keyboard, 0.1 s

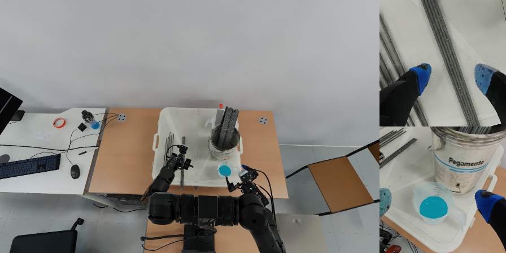R 218 1047 294, -42 40 81, 87 -7 48, 93. L -58 1196 400, 16 92 37, 92 0 -39, 49. Camera 1240, -1 88 47, 100 1 0

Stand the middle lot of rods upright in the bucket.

L> f1 w6 k1 q3 x5
